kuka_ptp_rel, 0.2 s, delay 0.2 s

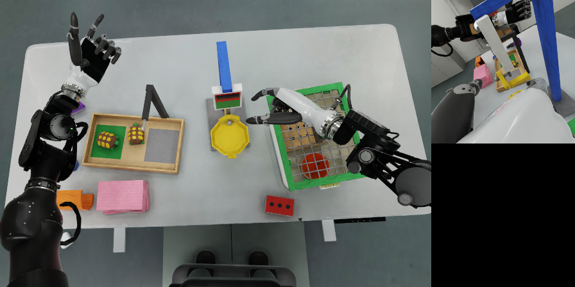R joints 63 -43 15 94 -45 -1 -14, 438 -58 168, 0 92 -38, 89 -18 -42, 62, tips 42 84 228, 51 165 223, 11 109 168, -6 123 161, -22 138 155. L joints -51 20 -50 -27 -4 -26 2, 639 285 235, 62 -51 60, 63 -14 -77, 94, tips -70 60 227, -75 178 213, -16 105 170, 1 120 164, 17 134 159. Camera 160 -10 869, 29 5 -96, 1 -100 -5

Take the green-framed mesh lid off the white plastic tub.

R: PTP_REL {A1 -0.27, A2 0.08, A3 -0.10, A4 0.00, A5 -0.03, A6 -0.18, A7 0.17}
R: GRIP(66.0)
